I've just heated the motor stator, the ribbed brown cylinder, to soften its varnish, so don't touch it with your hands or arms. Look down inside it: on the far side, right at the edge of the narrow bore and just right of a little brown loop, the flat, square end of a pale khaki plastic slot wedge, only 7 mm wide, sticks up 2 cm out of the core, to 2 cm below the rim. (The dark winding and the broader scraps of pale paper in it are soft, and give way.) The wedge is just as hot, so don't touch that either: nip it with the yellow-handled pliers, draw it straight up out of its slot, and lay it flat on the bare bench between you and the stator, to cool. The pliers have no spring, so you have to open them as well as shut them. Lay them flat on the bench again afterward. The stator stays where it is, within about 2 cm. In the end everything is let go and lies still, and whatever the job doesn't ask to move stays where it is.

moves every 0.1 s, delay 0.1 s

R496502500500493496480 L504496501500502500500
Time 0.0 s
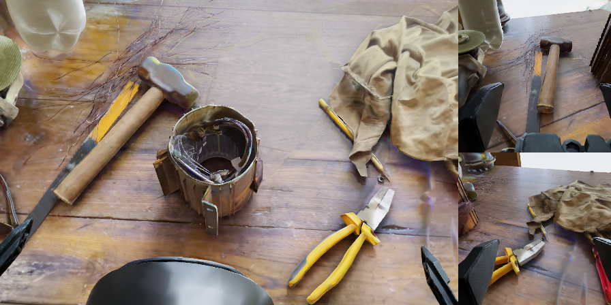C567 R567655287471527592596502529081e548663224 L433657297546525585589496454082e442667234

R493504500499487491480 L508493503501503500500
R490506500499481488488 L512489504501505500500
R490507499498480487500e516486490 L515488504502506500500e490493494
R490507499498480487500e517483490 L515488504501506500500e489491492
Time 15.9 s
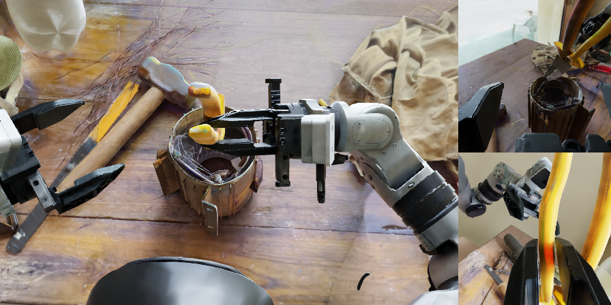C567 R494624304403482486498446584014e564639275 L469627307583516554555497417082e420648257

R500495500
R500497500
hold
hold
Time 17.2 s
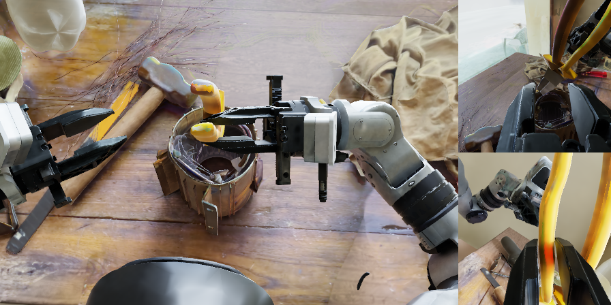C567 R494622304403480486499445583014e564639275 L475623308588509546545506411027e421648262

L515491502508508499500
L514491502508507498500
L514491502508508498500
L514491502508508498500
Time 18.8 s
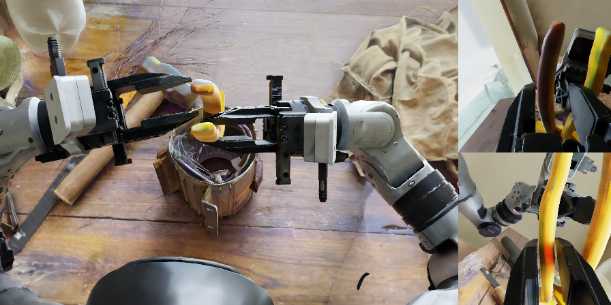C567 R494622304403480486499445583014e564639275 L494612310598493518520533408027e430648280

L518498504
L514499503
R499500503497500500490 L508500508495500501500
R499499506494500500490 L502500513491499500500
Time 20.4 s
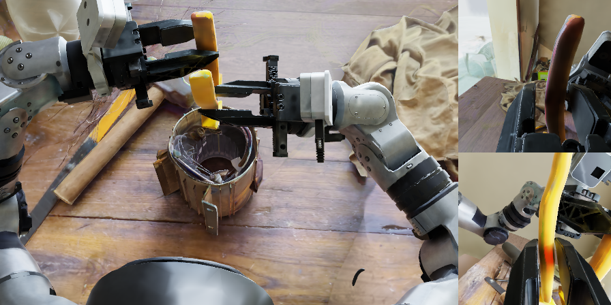C567 R494621312403477492500464593014e562638278 L498614327598502522522496402027e436640289

R499501506495500499490 L502500507493502499500
R499501505495500499490 L503499505494502500500
R499500505496500499490 L503498505494502500500
R499501504496499499490 L503498504495502499500
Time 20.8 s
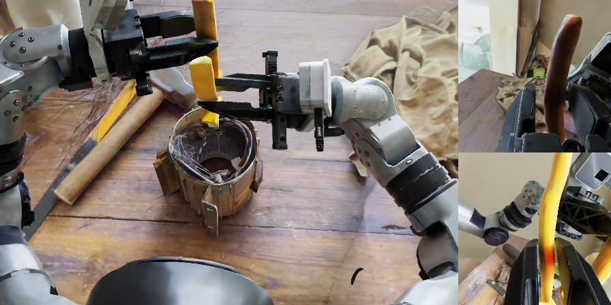C567 R493621314403476493501470595014e561638279 L498615330598504522522487403027e437638291

R499500503497499499490 L503499502496502499500
R499501503 L503498501497502499500
R499501503498500499490 L503497501497502500500
R499501503497500499490 L503497501497502499500
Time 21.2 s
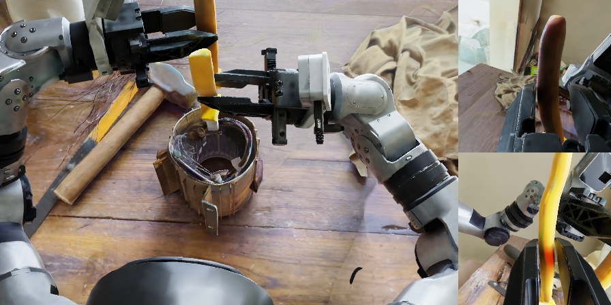C567 R493620315403476494500473596014e561637280 L498616332598505522522481404027e438637292

R499500503497500499490 L503497502497502499500
R499500503497500499490 L503497501497502499500
R499500504497500499490 L504497502497502500500
R499501503497500499490 L504498502497502500500
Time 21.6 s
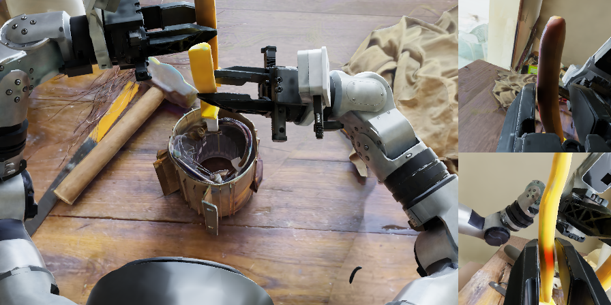C567 R493620316403476494500476597014e561637280 L498616334598506521522476406027e439636293

R499501503497500499490 L504497502497502500500
R499501503497500499490 L503498501497502499500
R499500504497500499490 L503497501497502499500
R499500503 L504496500
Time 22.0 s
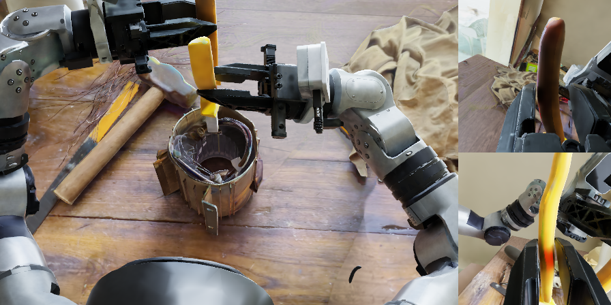C567 R493620317403476495500479598014e561637280 L498617336597507521522470407027e440635293

L505495498
L505495497
L505495496
L505495496
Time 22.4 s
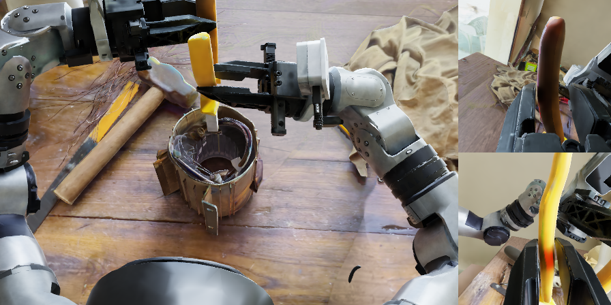C567 R493620318403476496501480598014e560636281 L497617337597508521522468408027e440634294

L505494495502502500500
L504495496
L503496497
L501497498
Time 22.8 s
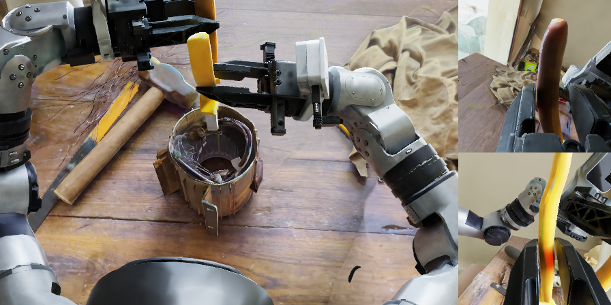C567 R493620318403477496500480598014e560636281 L498617336598508520522469407027e440634294

L501498498
hold
hold
hold
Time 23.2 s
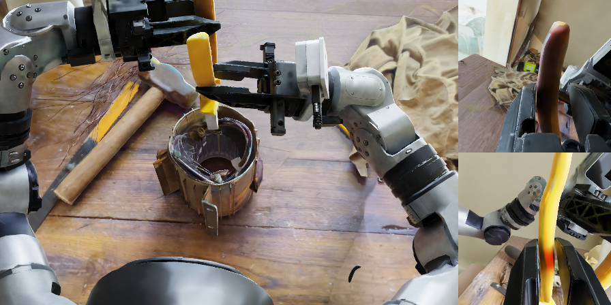C567 R493620318403477496500480598014e560636281 L499616335598508519521470407027e441634294

hold
R501506500 L500506501
R501512501 L500512502
R501513501 L501513502
R501515501 L500515502
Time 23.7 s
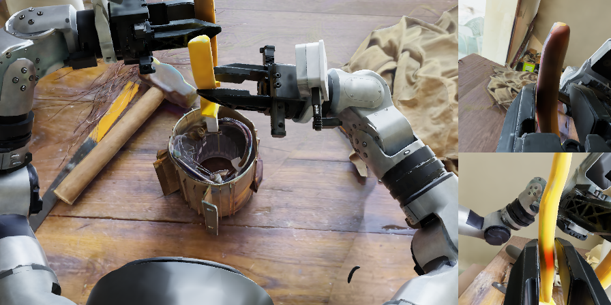C567 R493622318403476495500481598014e560637281 L499618335598507519520469407027e440635294

R501516501 L500516502
R501518501 L500518502
R501517501 L500518502
R501518501 L500518502
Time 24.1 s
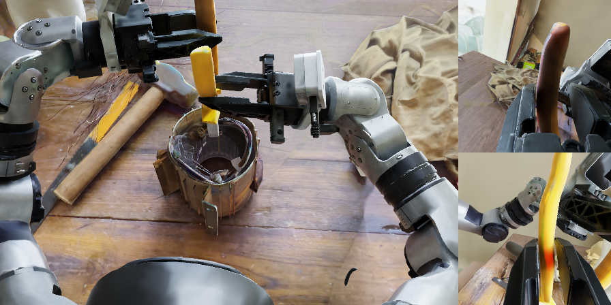C567 R493627318403476495500481598014e559640280 L499623336598507519520469407027e440638292

R500518500 L500518501
R500512500 L500512501
R500506500 L499507501
R500503499 L499501495507500501500
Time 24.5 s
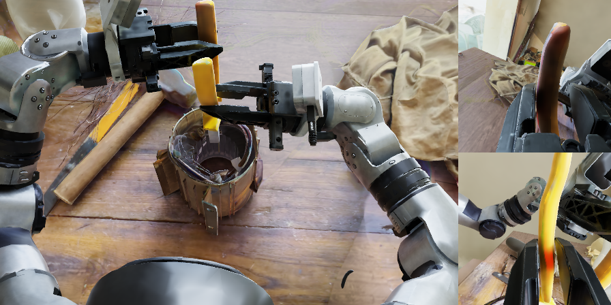C567 R493631318403476495500481598014e558642280 L499627336598507519520469407027e440641291

R500502498 L499499490512500501500
R500502498 L499498489512500501500
R500501498 L499496489513499501500
R500501498 L499496488515498501500
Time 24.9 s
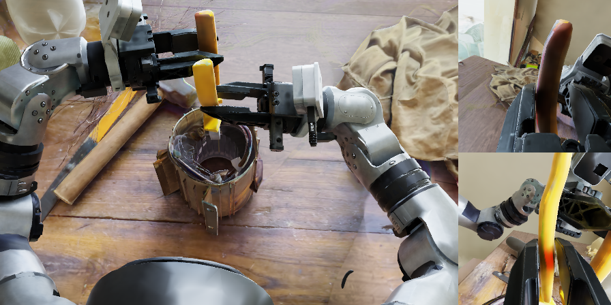C567 R493632318403476495500481598014e558642280 L499626332598504518519479404027e438644289

R500501498 L499497490513498501500
R500501498 L499498489514499502500
R500501498 L499498488515499501500
L499498488513500501500
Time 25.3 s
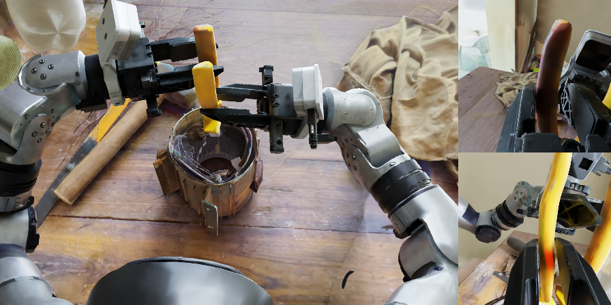C567 R493632317403477494499480598014e558642280 L499626329598502520520494402027e437646287

L499497492508500501500
R500501503 L500498495504501501500
R500493504 L500490497
R500485504 L500482497
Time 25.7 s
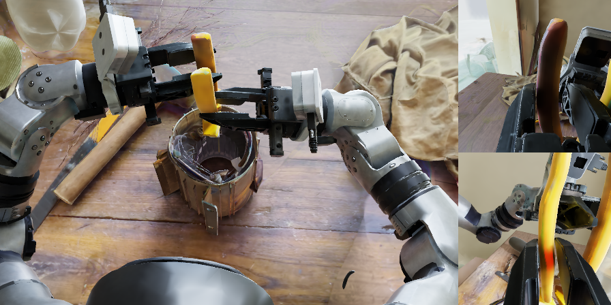C567 R493631316403477493498478598014e559642279 L499625327598501522522502402027e436647285

R500473504 L500470497502502497500
R501467504497501500490 L500465497501502495500
R501462504497501500490 L500460497501502493500
R501460504496502500490 L500459497501502492500
